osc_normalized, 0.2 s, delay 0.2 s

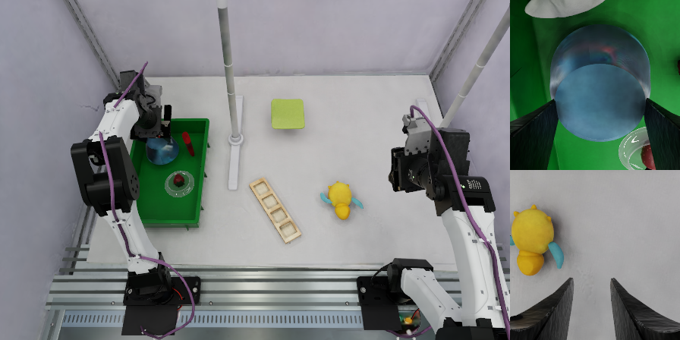R 236 -293 199, 69 14 -71, 19 -98 0, 30. L 443 364 82, 40 -1 -92, -1 -100 0, 68. Camera -171 20 941, 50 4 -87, 1 -100 -4

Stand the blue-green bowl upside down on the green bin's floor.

[0.001, 0.000, 0.002, 0.000, 0.000, 0.000, 0.29, 0.004, -0.006, -0.003, 0.006, 0.000, -0.004, -0.22]
